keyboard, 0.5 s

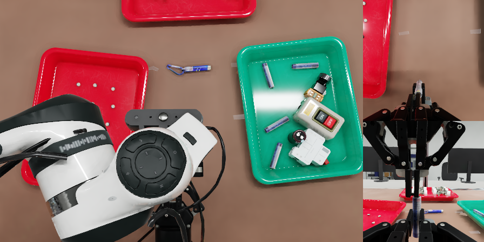R -33 756 0, -1 0 100, 100 0 1, 13. L -39 710 1, -1 100 -1, 100 1 1, 8. Camera 865, -2 99 14, 100 2 0

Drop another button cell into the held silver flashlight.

R> x13 L> x8
